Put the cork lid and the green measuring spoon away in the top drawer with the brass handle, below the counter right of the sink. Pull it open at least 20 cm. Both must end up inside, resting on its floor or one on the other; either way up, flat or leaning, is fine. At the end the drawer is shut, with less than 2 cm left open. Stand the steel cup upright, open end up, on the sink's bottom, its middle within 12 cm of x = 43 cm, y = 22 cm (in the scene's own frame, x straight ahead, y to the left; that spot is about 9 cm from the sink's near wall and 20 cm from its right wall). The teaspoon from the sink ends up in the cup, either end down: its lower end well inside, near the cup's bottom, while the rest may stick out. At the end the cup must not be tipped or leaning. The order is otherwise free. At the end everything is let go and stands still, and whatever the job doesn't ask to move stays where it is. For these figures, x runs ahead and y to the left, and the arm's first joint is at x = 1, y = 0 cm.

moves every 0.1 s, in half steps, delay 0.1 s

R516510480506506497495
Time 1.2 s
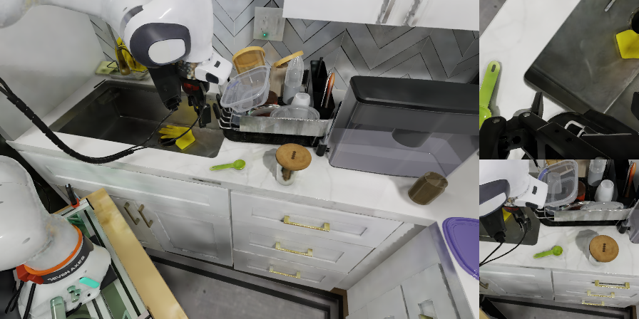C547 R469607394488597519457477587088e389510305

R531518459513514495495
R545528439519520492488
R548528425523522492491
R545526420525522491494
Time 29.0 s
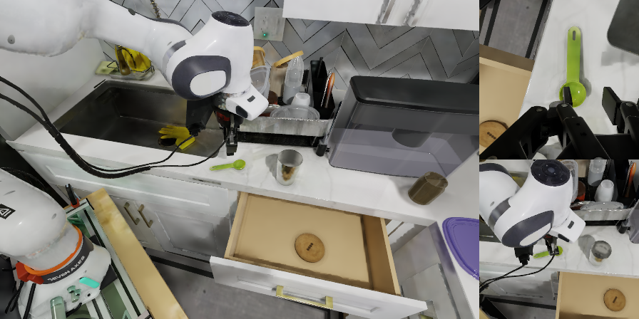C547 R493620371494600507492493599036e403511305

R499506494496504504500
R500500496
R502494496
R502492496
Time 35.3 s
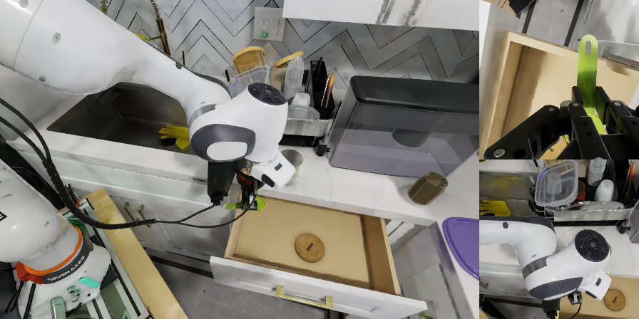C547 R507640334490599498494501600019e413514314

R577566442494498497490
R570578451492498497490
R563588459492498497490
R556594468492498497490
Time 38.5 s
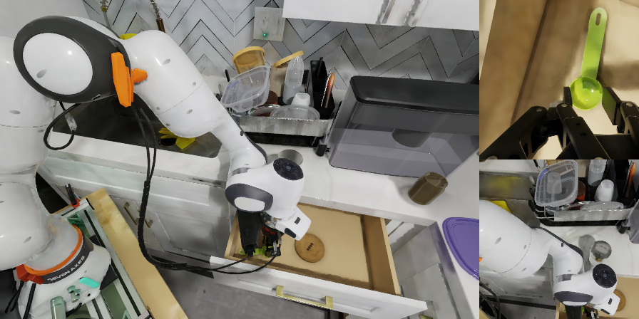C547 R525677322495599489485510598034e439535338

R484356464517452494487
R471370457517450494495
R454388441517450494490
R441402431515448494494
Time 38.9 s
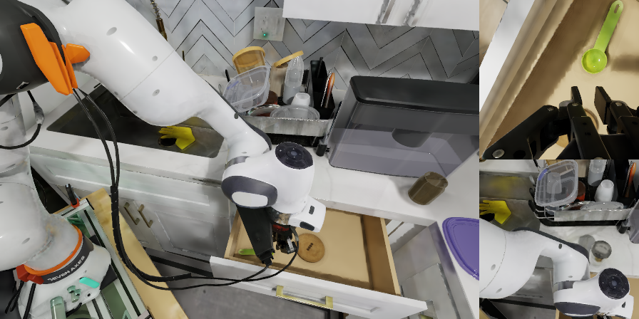C547 R528658315504600496463505593021e430524326

R427422428515452494488
R419438429515456494493
R420452437513460493494
R420474439511462491494
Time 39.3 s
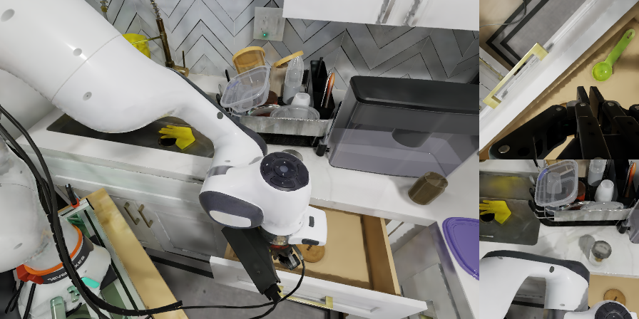C547 R522647303508600504444501583009e421517314

R420490439511464491494
R420504437511466491495
R427532450511472493500
R437554465511480495500
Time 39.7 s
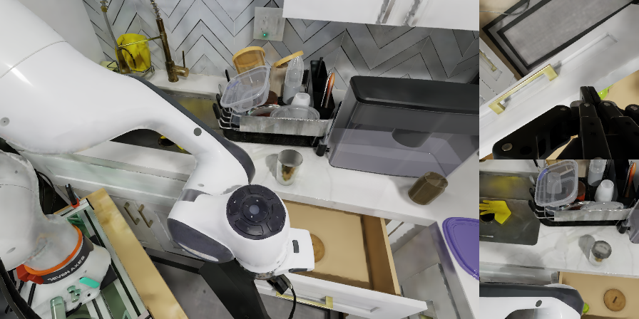C547 R514647291511599510431501572002e415514308

R445574474506484497500
R459560485502488498498
R467570486498492500498
R473572489
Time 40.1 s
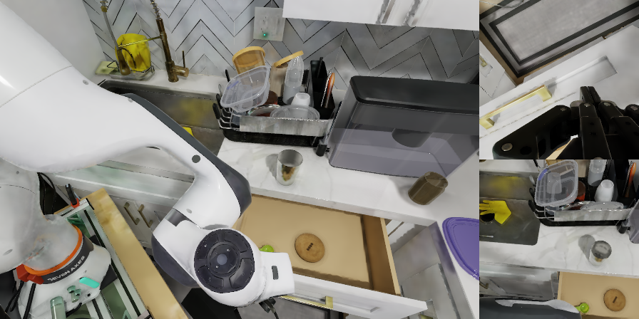C547 R508656287513598514426500568002e418515308

R477568491
R483550508
R491530523
R499512528
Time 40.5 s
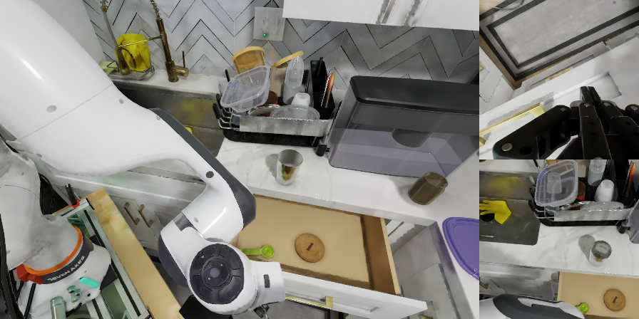C547 R506664288512598514426500567002e423517312

R503502530
R503500528
R503500528
R501500526
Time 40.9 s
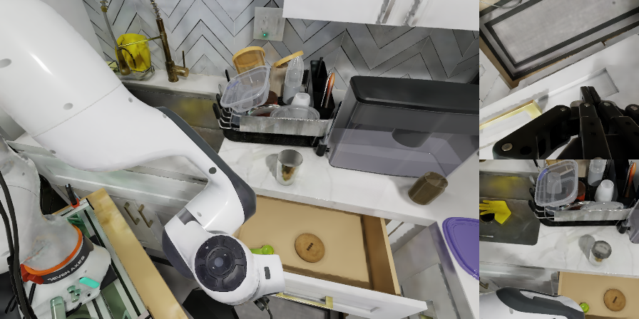C547 R507664291512598514424501565002e424518313

R501500526
R501498526
R501498526
R501498526
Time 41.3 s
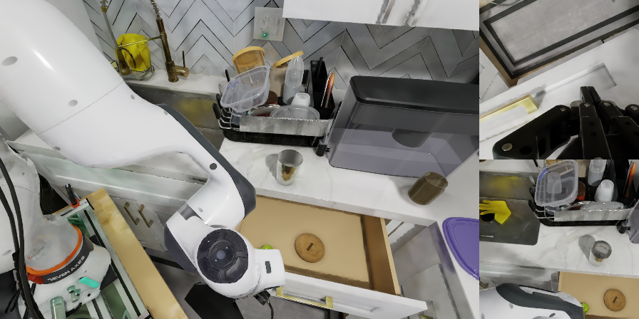C547 R507664293512598514424501565002e424518314

R500500522
R498500516
R496500516
R496500516
R496500516
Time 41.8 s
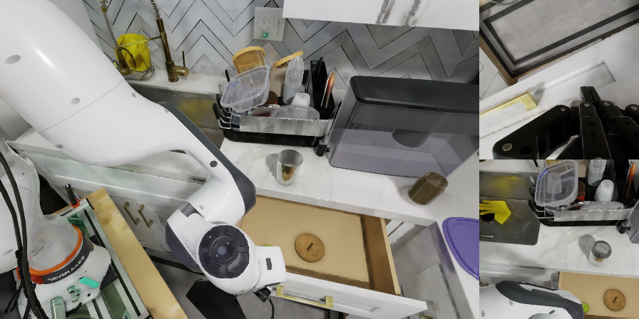C547 R508664294513598513425501566002e424518314

R496500516
R495500513
R495502511
R493502509
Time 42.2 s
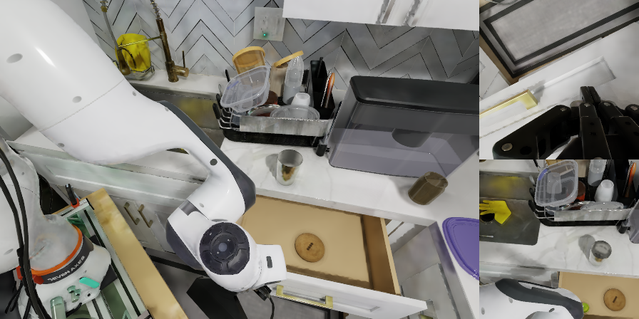C547 R508664295513598513425501567002e424518314

R493502509
R493502507
R493502505
R492502501
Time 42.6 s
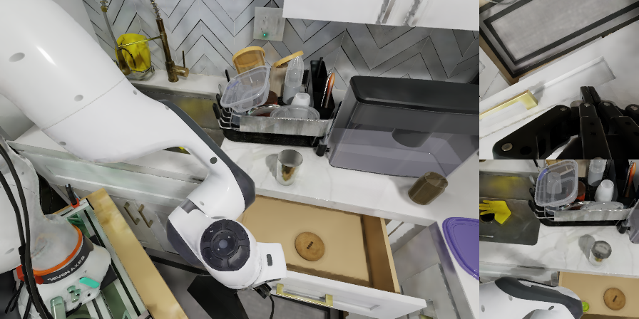C547 R508664296513598513426501567002e424518315

R492502499
R492502499
R492502499
R496502516506498499498
R499502532508496497498
R505502561515490492498
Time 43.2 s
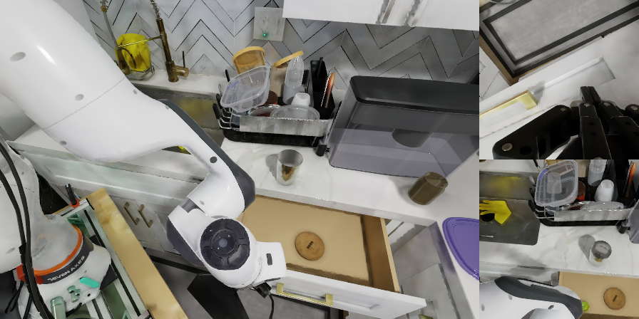C547 R508664296514598514426501567002e424518315

R513502588521486488498
R510500578517486490498
R513500586519484490498
R516500588521482488498
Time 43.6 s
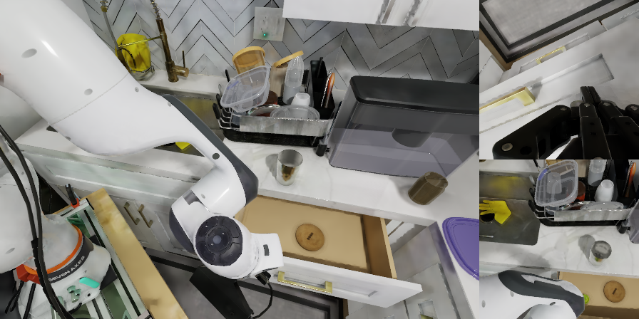C547 R510665307518596521423500564002e424518316

R520498579522484486498
R527496583524484485498
R532494590524482485498
R535494582524484485498
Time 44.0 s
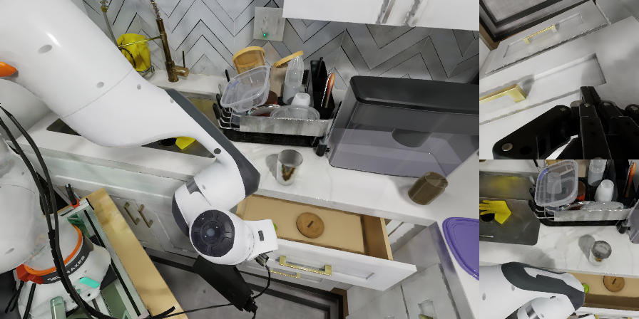C547 R510665319522593531420499559002e424518318

R541494589524482485498
R544494595526482483498
R543494587524484485498
R544494591526484483498
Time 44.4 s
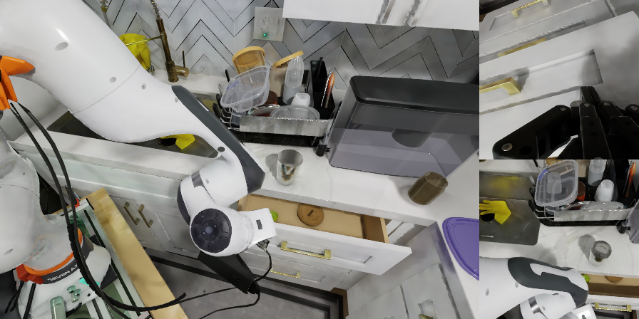C547 R512665331525588541416498554002e425519320

R548492596526482481498
R544492577522486484498
R543492571518488486498
R543492567513490487498
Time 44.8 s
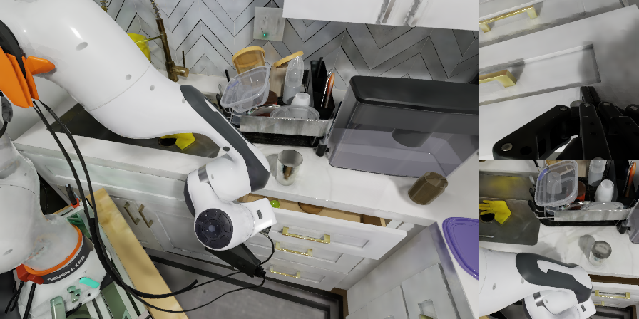C547 R514665343527582551413498549002e428521322

R542494559511494489498
R540494557509496491498
R539484528507496493498
R536472502505496492498
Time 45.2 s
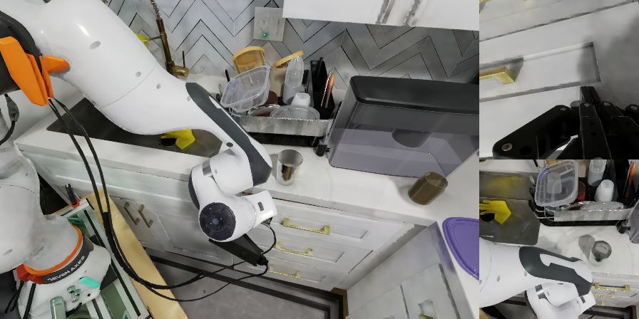C547 R516665349527581553412498548002e428521323

R538446466503496494498
R539420438500496496498
R543386434492494499514
R547360441488492503511
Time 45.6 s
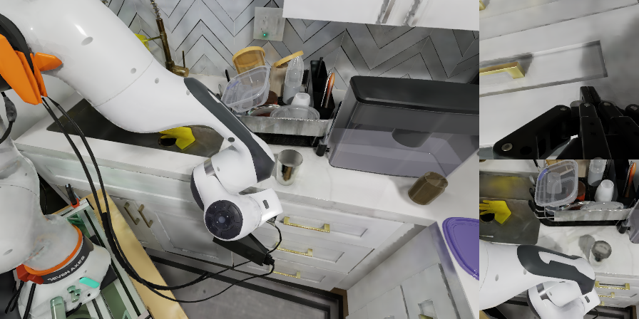C547 R519659344525582551411500545006e425520321

R548344469479488504522
R547340489475486505513
R544342505471484509526
R543350511467484510517
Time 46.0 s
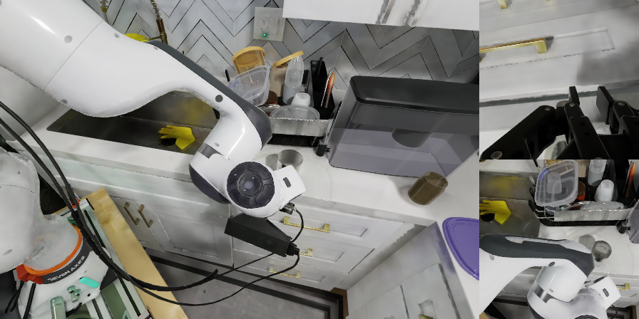C547 R525635342517590540407502536031e415515314

R542358519464484512530
R546364525460484512523
R546372539458484514528
R547380551456484513519
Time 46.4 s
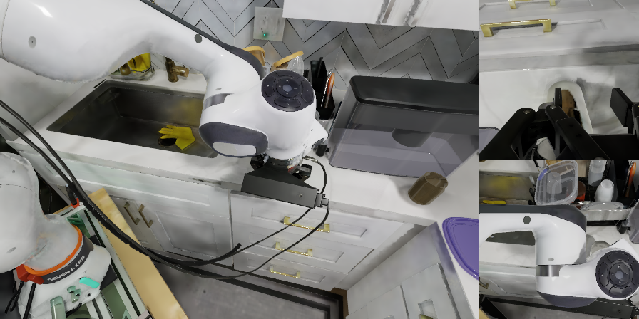C547 R529615349509597523404502527066e412514314

R547408551458486514525
R548440543462488512516
R547468529467490510514
R544482517473494509506
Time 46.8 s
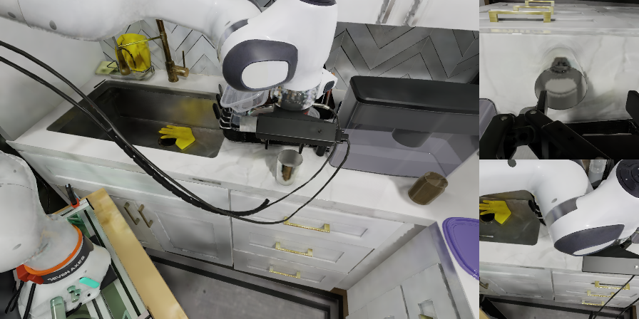C547 R530604359503599510402501519087e415515317

R540488502479496506500
R533498492485498504500
R528506485490500503500
R522510482492500503500
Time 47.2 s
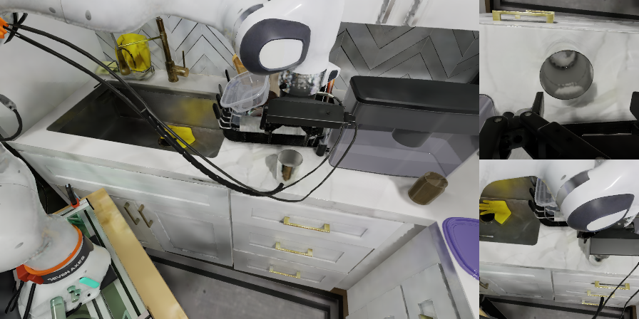C547 R533605362501600504402500517086e419517322

R520512482492500501500
R522510484492500501500
R522510484494500501500
R522510486494500499500
